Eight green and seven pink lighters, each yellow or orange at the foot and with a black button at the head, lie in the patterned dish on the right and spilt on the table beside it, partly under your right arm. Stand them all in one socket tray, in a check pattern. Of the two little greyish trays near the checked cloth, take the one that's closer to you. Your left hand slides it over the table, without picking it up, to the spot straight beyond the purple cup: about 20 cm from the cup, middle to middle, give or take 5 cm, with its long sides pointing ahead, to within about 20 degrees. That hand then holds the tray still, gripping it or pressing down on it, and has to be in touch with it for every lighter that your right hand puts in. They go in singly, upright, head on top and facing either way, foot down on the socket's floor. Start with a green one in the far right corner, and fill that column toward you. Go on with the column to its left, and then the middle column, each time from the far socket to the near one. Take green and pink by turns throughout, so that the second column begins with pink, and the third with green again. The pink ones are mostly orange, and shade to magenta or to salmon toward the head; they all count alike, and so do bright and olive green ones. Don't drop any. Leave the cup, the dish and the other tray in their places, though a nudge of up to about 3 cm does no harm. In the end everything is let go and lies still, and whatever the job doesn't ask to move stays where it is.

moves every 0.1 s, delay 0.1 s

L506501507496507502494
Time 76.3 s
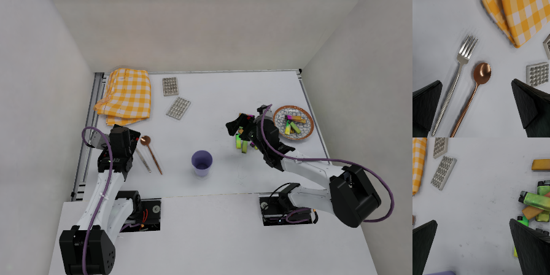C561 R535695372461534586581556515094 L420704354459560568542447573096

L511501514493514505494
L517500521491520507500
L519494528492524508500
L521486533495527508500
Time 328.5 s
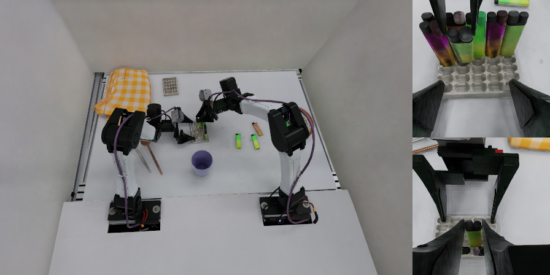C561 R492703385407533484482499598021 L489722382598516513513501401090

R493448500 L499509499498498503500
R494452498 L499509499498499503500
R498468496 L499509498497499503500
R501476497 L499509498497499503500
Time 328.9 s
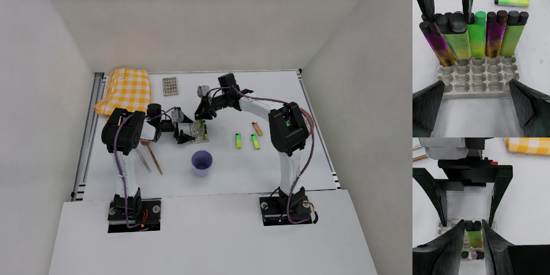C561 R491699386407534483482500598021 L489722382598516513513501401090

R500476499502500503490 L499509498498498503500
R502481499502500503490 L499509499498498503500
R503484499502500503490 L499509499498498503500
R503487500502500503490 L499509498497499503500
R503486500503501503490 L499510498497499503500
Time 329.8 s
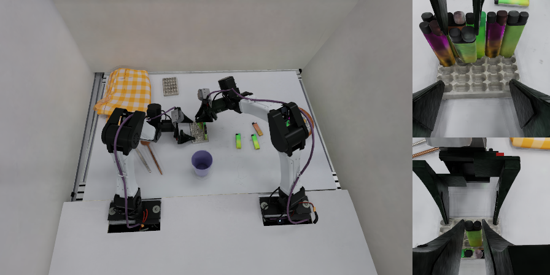C561 R491702384408534483483501598021 L489722382598516513513501401090

R505486505502500503490 L499509498497499503500
R504488504502500503490 L499509498497499503500
R504488504502500503490 L499509499498498503500
R504488503501500503490 L499509499498498503500
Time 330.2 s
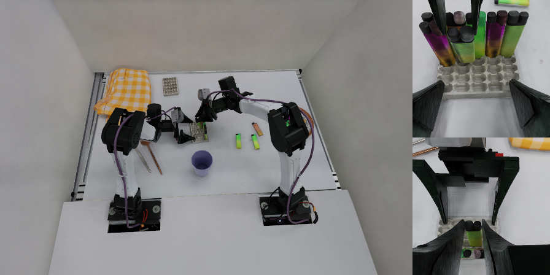C561 R491702385408534483482500598021 L489722382598516513513501401090

R503488503 L499509499498498503500
R503487502 L499509498497498503500
R503487502 L499509498497499503500
R503487502 L499510498497499503500
R502487502 L499509498497498503500
R501488500 L499509499498498503500
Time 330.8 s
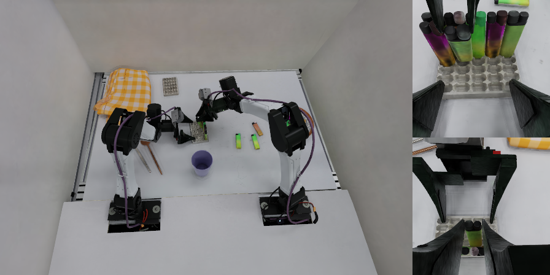C561 R492702386407534484483499599021 L489722382598516513513501401090

R499488499 L499509499498498503500
R499489499 L499509498497498503500
R499489500 L499509498497498503500
R499490500 L499510498497498503500
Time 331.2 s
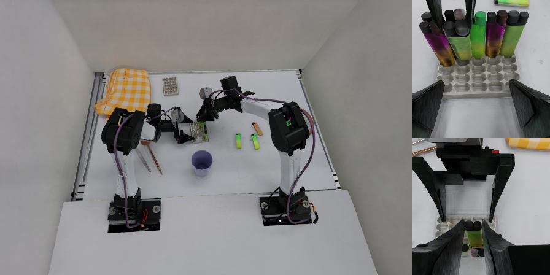C561 R493702386407533484483500598021 L489722382598516513513501401090

R499491500 L499510498497499503500
R499491501 L499510498497499503500
R499492501 L499510498497498503500
R499493501 L499509499498498503500
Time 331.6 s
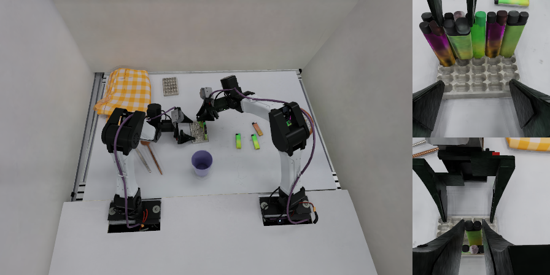C561 R493701386407532484483500598021 L489722382598516513513501401090

R499495501 L499509499498498503500
R499498501 L499509498497498503500
L499510498497498503500
L499510498497498503500
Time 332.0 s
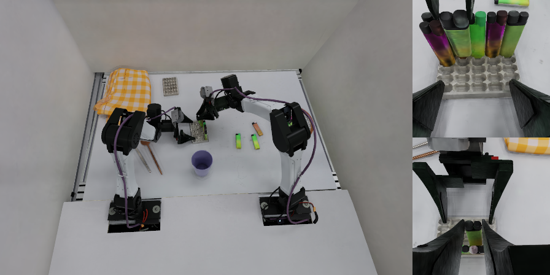C561 R493699386407532484483499598021 L489722382598516513513501401090

L499510498497499503500
L499510498497498503500
L499510498497498503500
L499509498497498503500
R501499500500501504490 L499510498497498503500
R503498500500502508490 L499510498497498503500
R502500500499502507490 L499510498497499503500
R502505498499501505490 L499510498497498503500
R501505500 L499510498497498503500
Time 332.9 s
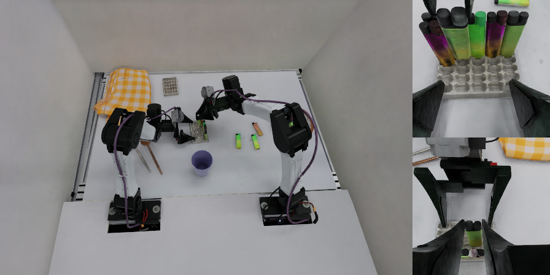C561 R492698386405527485484497599021 L489722382598516513513501401090

R503509499 L499509498497498503500
R505512497 L499510498497498503500
R505513496497501499490 L499510498497498503500
R505514495496501498490 L499510498497499503500
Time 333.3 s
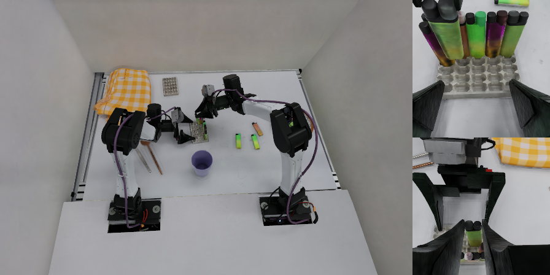C561 R491696387404524486484494599021 L489722382598516513513501401090

R505514495496501498490 L499510498497498503500
R505513496497501498490 L499510498497498503500
R504512497497501498490 L499509498497498503500
R503507499 L499510498497498503500
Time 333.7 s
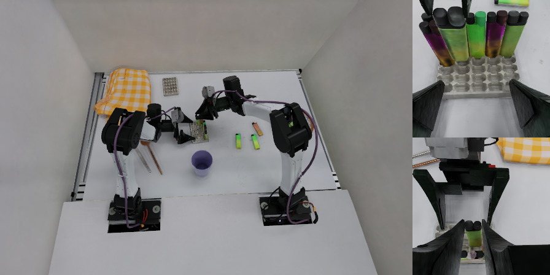C561 R492699386404525485484497599021 L489722382598516513513501401090

R501504501 L499510498497499503500
R501503500 L499510498497498503500
R500503500 L499510498497498503500
R500503500 L499509498497498503500
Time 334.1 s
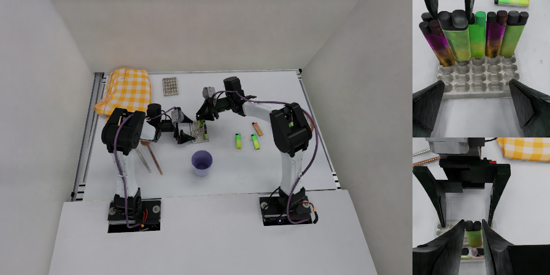C561 R493699386404525486484498599021 L489722382598516513513501401090

L499510498497498503500
L499510498497498503500
L499510498497499503500
L499510498497499503500
L499510498497498503500
L499509499498498503500
L499509499498498503500
L499509498497499503500
R501502501 L499510498497498503500
R502504501 L499510498497498503500
R503505501 L499509499498499503500
R503506501 L499510498497499503500
R503508501 L499510498497498503500
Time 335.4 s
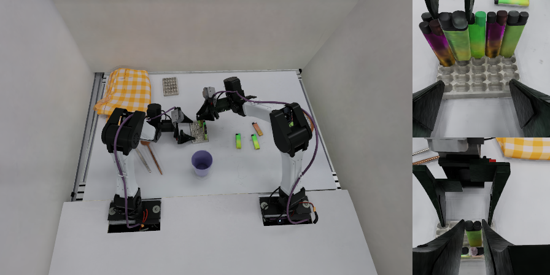C561 R493700386404526486485498599021 L489722382598516513513501401090

R502509500 L499509499498498503500
R501511499 L499509498498499503500
R501512499 L499510498497499503500
R500512499 L499509498497498503500
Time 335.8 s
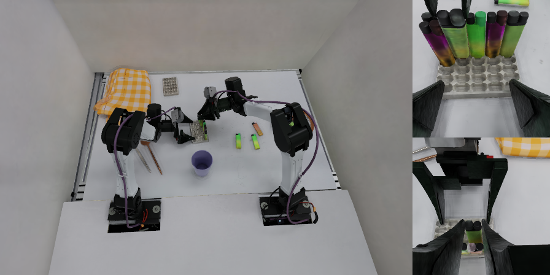C561 R494700387404526487486498599021 L489722382598516513513501401090

R499513500 L499509499498498503500
R498513500 L499509499498498503500
R498514500 L499509498497498503500
R497513499 L499509498497499503500
